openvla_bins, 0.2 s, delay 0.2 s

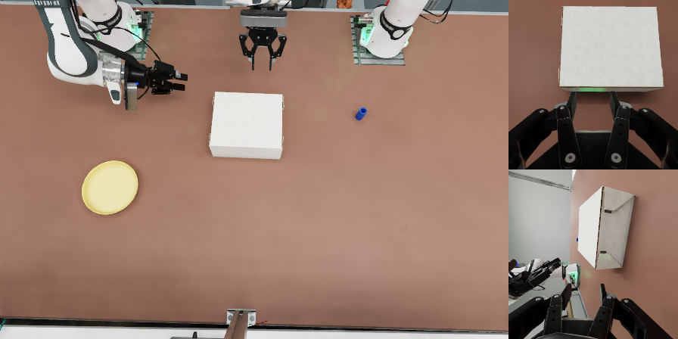R -229 -281 911, 92 3 38, -37 33 87, 51. L 23 -321 881, -2 77 64, -100 -4 1, 50. Camera 927, 0 -32 -95

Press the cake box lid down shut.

128 128 128 128 128 128 145 128 128 128 128 128 128 144
